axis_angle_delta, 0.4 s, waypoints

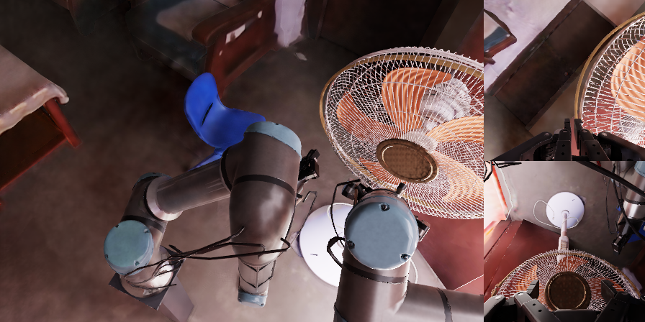R 238 -185 1074, 62 -15 -77, 22 97 -1, 88. L 463 -13 828, 98 -21 3, -18 -72 67, 9. Camera -142 -61 1676, 49 23 -84, 42 -91 0

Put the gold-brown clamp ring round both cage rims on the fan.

right position: 0.0 0.0 0.0; rotation: 0.65 0.76 -0.02 0.9
left position: -0.3 0.5 0.2; rotation: 0.85 -0.26 0.46 0.1; gripper: 0.9
